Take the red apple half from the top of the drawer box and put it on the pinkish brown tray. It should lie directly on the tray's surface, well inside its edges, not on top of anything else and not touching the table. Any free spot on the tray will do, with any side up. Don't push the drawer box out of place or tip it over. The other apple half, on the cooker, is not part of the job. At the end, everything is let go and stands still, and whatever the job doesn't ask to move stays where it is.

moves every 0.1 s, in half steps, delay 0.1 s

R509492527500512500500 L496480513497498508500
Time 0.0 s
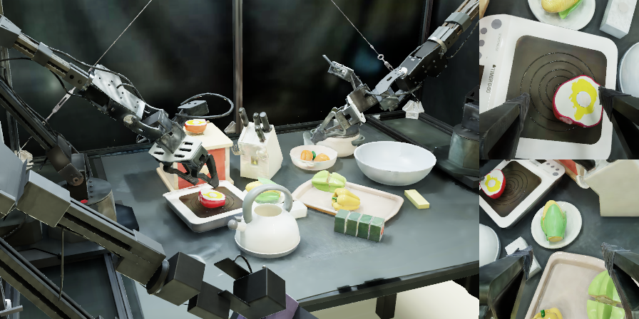C523 R535608540418557505521522595060 L481624517559576528563479425060

R519486553500524500500 L491460527497498515500
R526478572499526503500 L494440544494492514500
R528476580499526503500 L494432550492490511500
R528478585499524503500 L495430555493490508500
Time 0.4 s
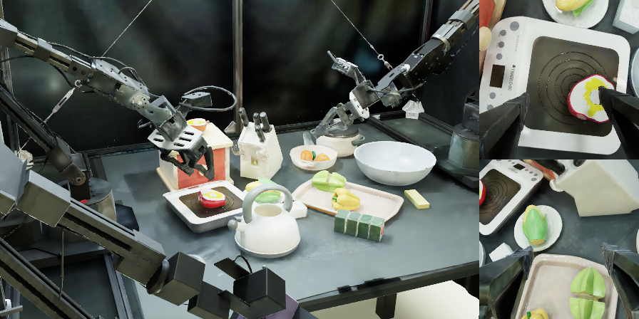C523 R539606551420557516533522592060 L478619522548584527565486425060

R519482558498516501500 L501444540496492502500
R520486560498516501500 L498450544497494504500
R522486565499518503500 L495448552499496507500
R527486578499522503500 L492444567497494508500
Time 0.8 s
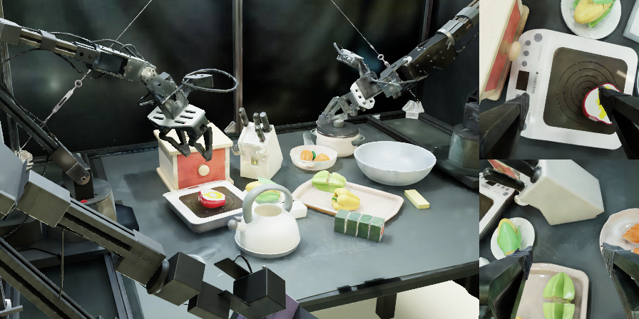C523 R542605560421557523541522588060 L476613528543587526567488427060

R521490557501516502500 L496456549497494504500
R521490557500516500500 L494462553498494505500
R524492564500516500500 L491460561499496507500
R528492580498522501500 L487458574500496509500
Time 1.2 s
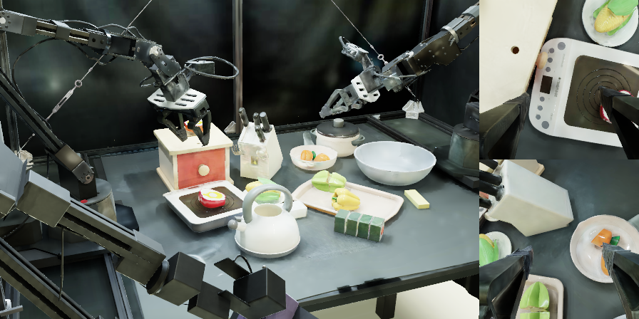C523 R546603572424557531550522584060 L474608537537590524569491428060

R521492557499516503500 L493464556500496504500
R520494552501514502500 L491474556500496504500
R521494557500514500500 L492476563501496506500
R522496565500518500500 L489478569501494506500
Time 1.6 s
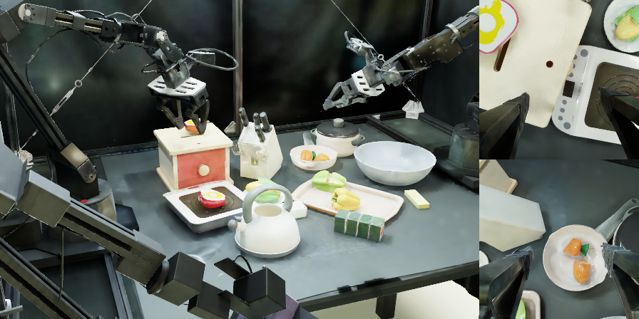C523 R551602584428557540559521577060 L471605547530593522571494430060

R519496558498516501500 L489478562503496505500
R512498532498508501500 L495480539
R508496525501508502500 L497482533504496503500
R508498525501510502500 L497484533504498503500
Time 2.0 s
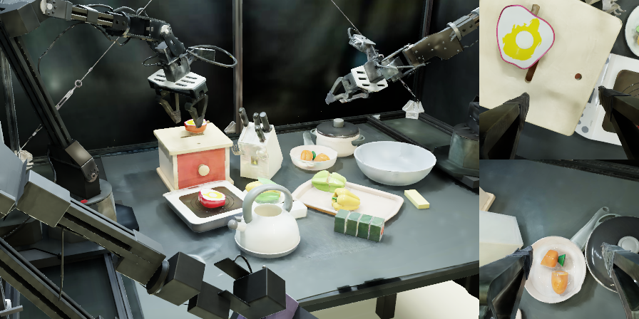C523 R553602592431557544565522573060 L469605554525594522572497430060

R509498527500510500500 L496484536504496503500
R508498525498510501500 L497484533504496503500
R508498520499508503500 L498484530
R506496520501508502500 L499484528503498501500
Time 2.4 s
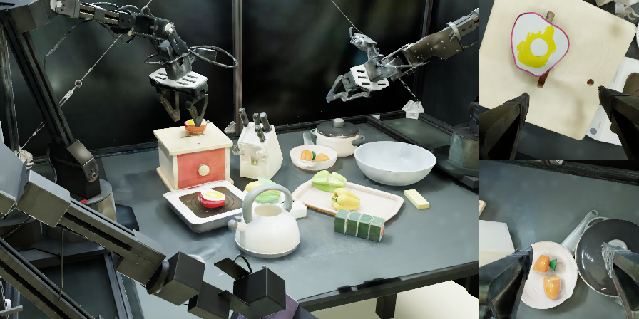C523 R555602596433557548569522569060 L468605558521595521572499431060

R505496518501506502500 L496484527
R505496518500508500500 L498482526503498501500
R504496516498506501500 L497482524
R503496510 L500482518
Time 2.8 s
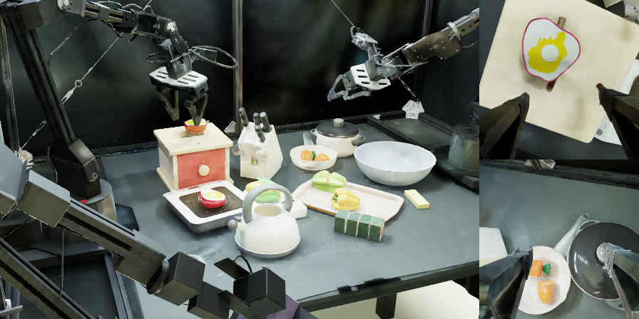C523 R556602598435557550571522567060 L467605560519596520572500431060

R498496505 L501480515505498497500
R496494502 L502480512505498497500
R496494500 L504480512505498497500
R496494502 L504480512505498497500
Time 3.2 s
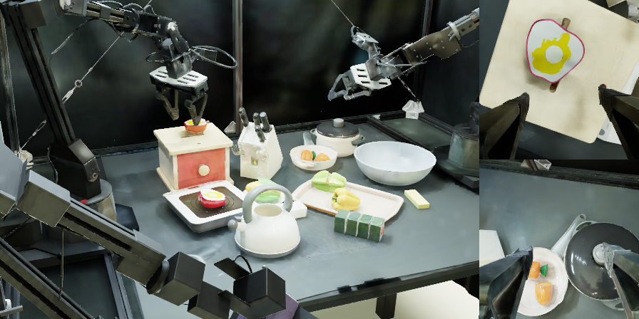C523 R557602599436558551572522566060 L467605561519596520572500431060

R498496501 L502486508
R496494502 L501490506
R498496501 L499494503
R498496501 L499496503
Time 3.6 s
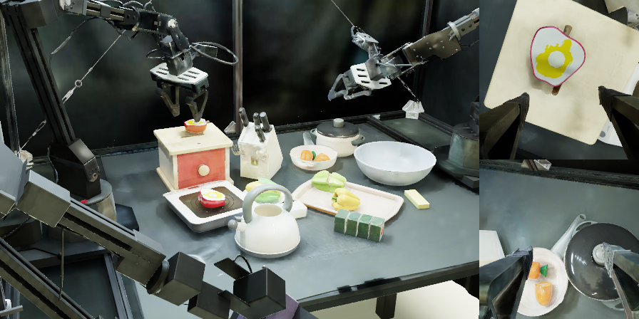C523 R557602599436557551572522566060 L467604562519596521573501431060

R498496501 L501496502
R498496501
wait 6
L498524501
L497548504
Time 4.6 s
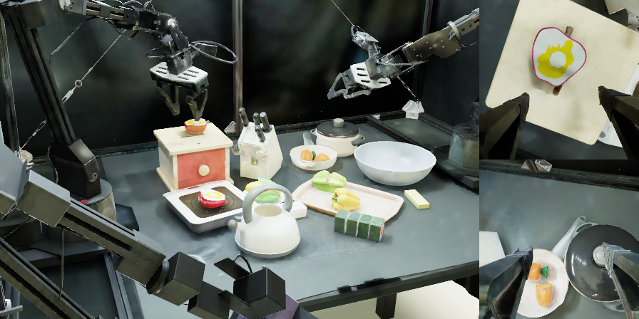C523 R556602600436557551572522566060 L468603563520595523573501432060

L501556506
L505558509
L512542514
L515532517
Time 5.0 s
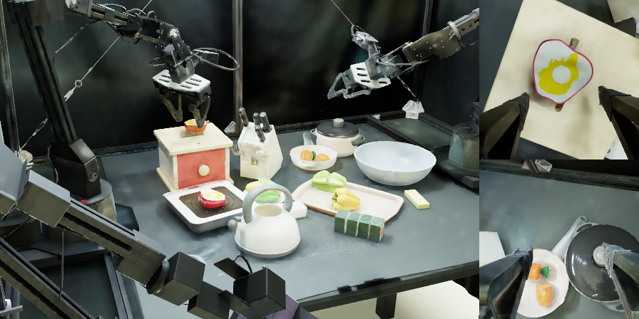C523 R556602600435557551572522566060 L469609565521595524573501432060

L521520523
L527510526
L520508517
L513508507
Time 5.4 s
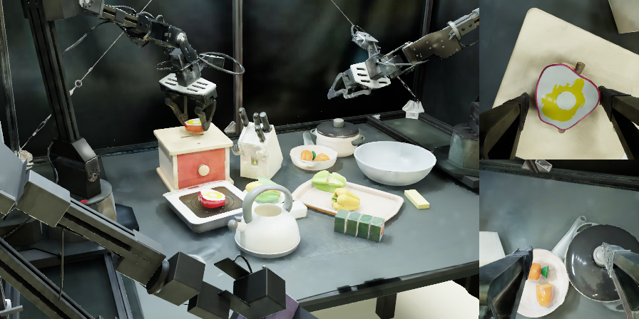C523 R556602600435557551572522566060 L472612569520595523574501432060

L507506501498502501477
L506506499498502501477
L505506497498502501485
L505508497498502501486
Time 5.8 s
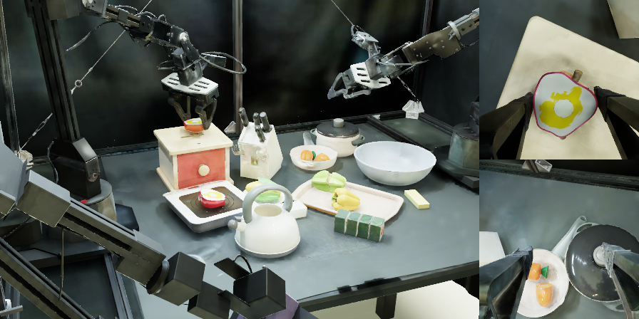C523 R556602600435557551572522566060 L473612570520595523574501432052

L504506495498502501486
L504490495
L503476496
L511450494
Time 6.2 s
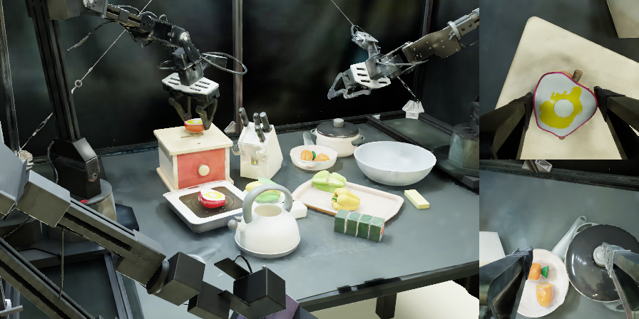C523 R556602600435557551572522566060 L473611570519596521573501432052

L519430493
L514442493
L507464496
L498482501
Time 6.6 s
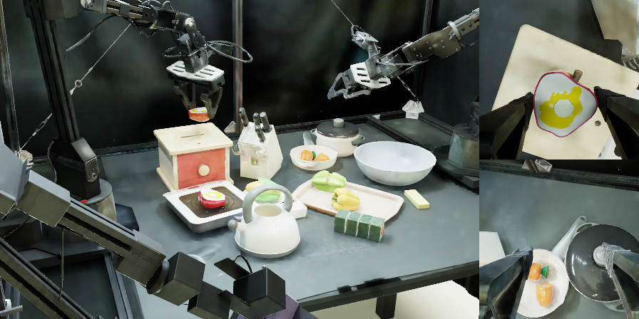C523 R556602600435557551572522566060 L476604568519596520573500431052

L496486502
L495488503
L497490504
L499494503
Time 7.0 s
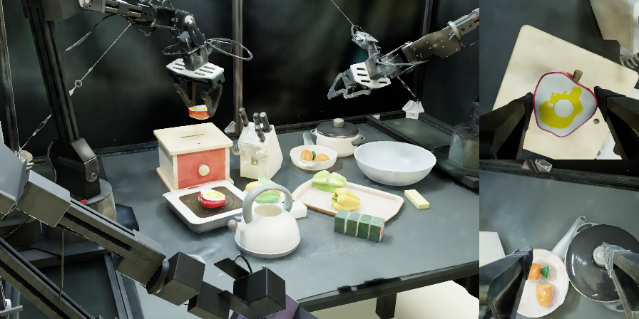C523 R556602600435557551572522566060 L476602568519596521573501431052

hold
hold
hold
L508494476500508500490
L517488451500516500490
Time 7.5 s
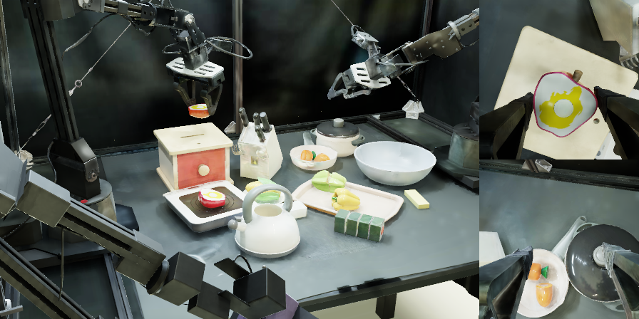C523 R556602600435557551572522566060 L476601568520595522573501431052

L529488431500520500490
L539494419498520501490
L538500417496518502490
L543502422497518504490
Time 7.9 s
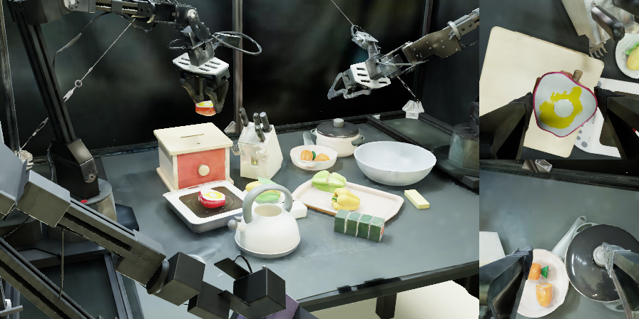C523 R556602600436557551572522566060 L483597557524595521565501424052

L545504427497518504490
L549504429497518504490
L554506436497518504490
L560504442497518504490
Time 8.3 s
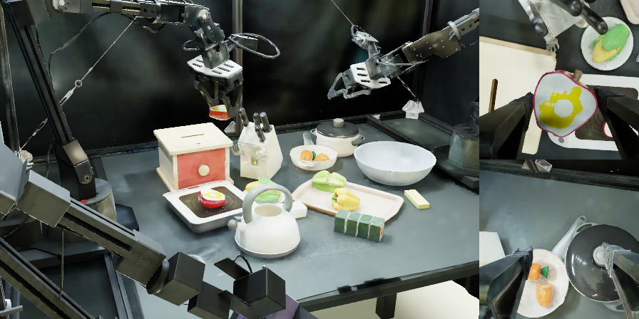C523 R556602600436557551572522566060 L492596545525595518557500418052

L566504445499518503490
L572508452499516503490
L574512455500516504490
L574514460500516504490
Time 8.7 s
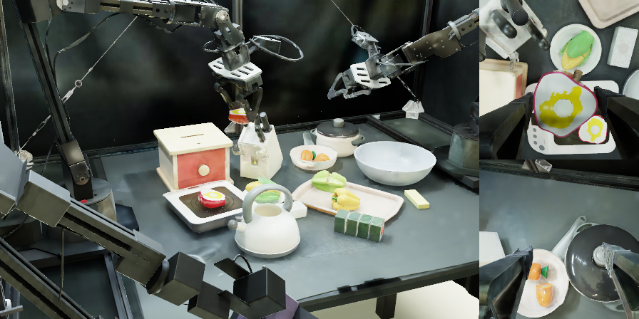C523 R556602600436557551572522566060 L504595536527595516549501413052

L577514462499518503490
L579516466499518503490
L579518466499518503490
L581520469499518503490
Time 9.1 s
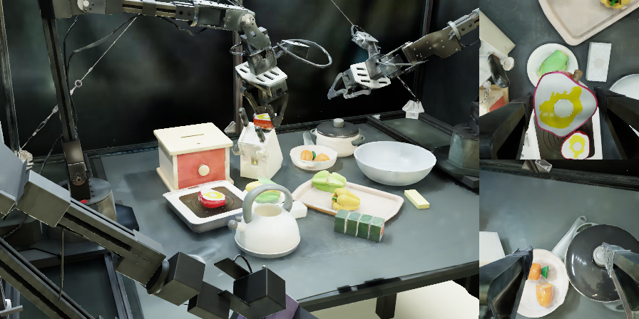C523 R556602600436557551572522566060 L517597531528595513540501408052

L582522471499518503490
L581524474499516503490
L580526476499518503490
L581528478499518503490
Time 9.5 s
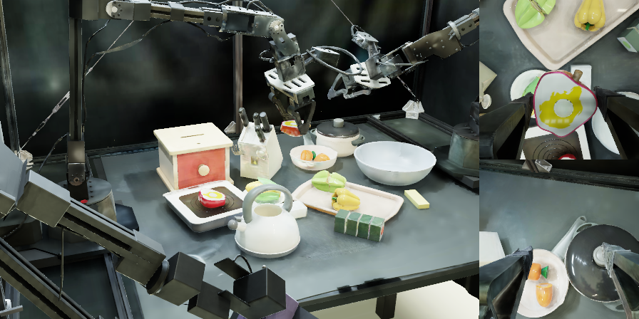C523 R556602600436557551572522566060 L531599527529595511531501405052

L580530481498518501490
L579534484498518501490
L580536485500518500490
L579538486501518502490
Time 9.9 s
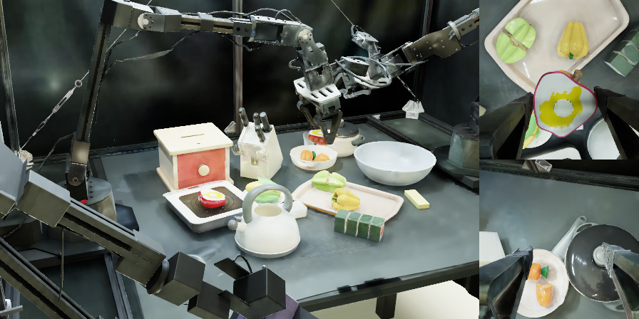C523 R556602600436557551572522566060 L545605525529595507522501403052

L578542489501518502490
L575546488498518501490
L572546492498518501490
L568550496498516501490
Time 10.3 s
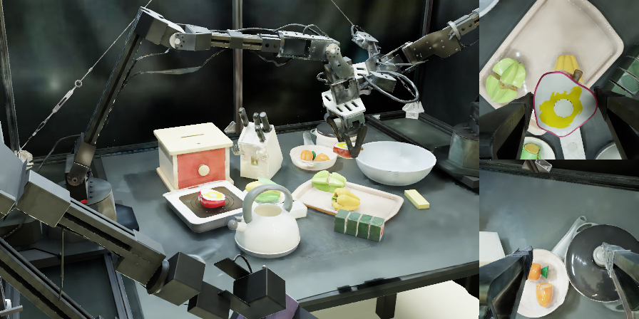C523 R556602600436557551572522566060 L557611525529595505514501401052

L564554498500516500490
L560556498500516500490
L552562500500510500490
L547566503
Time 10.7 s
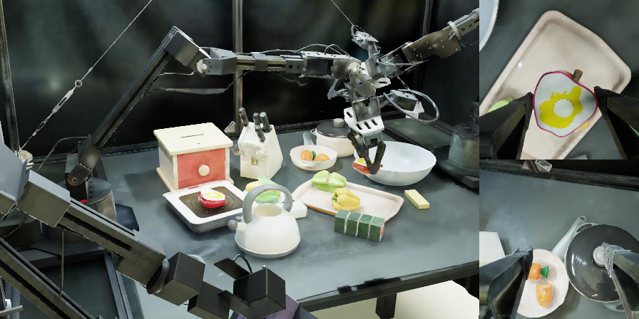C523 R556602600436557551572522566060 L568621526529596502506501400052

L533552503
L521554501
L511560499
L506556495
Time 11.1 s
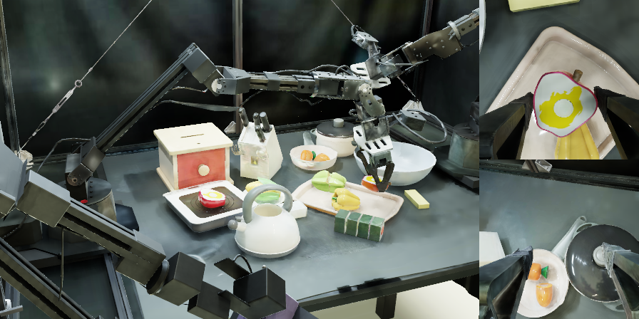C523 R556602600436557551572522566060 L573633527530595502505501400052

L497552495
L496532493498502501514
L495520494498502501508
L495510494499502503506
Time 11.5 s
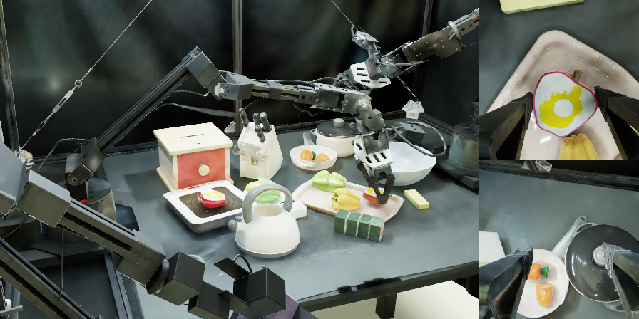C523 R556602600436557551572522566060 L573638526530595502505501400058

L495508494
L496506493
L498502496
L498492496
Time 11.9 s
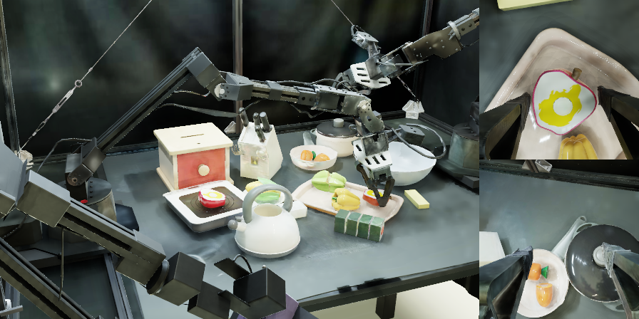C523 R556602600436557551572522566060 L573639526530595502505501400058

L498482496
L499454498
L502428499
L496400505
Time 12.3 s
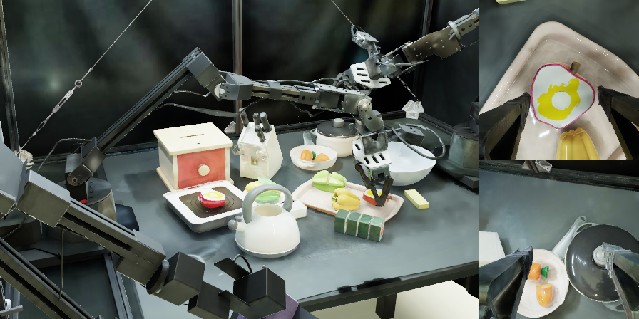C523 R556602600435557551572522566060 L571637526526597501504500400058

L488382511501500493500
L492402511503500492500
L498436510503500492500
L501462511502500495500
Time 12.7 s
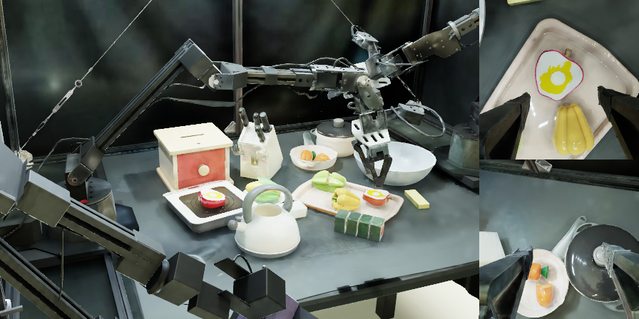C523 R556602600435557551572522566060 L570626525527596501503500400058

L503468510502498495500
L501468511502498495500
L504468512501498493500
L503474510502498495500
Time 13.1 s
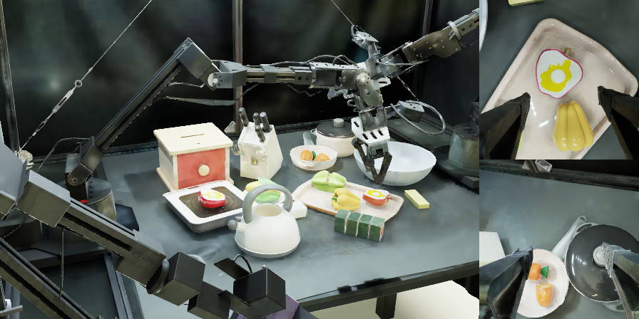C523 R556602600435557551572522566060 L570624526528596501503500400058

L501486506
L502492504
L503494501
hold
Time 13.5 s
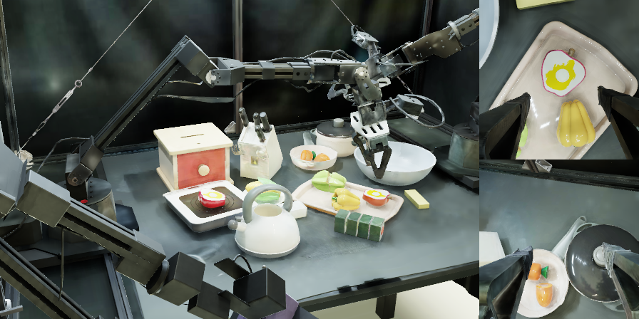C523 R556602600435557551572522566060 L570622527529596502504501400058

hold
hold
hold
hold
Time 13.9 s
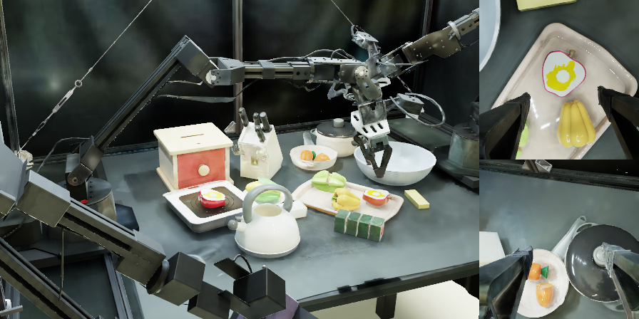C523 R556602600435557551572522566060 L570622527529596502504501400058

hold
hold
hold
hold
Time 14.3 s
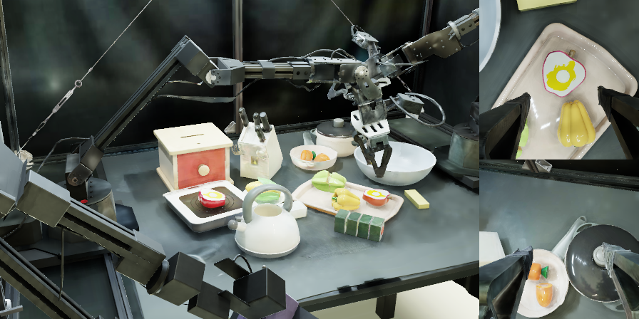C523 R556602600435557551572522566060 L570622527529596502504501400058

hold
hold
hold
hold
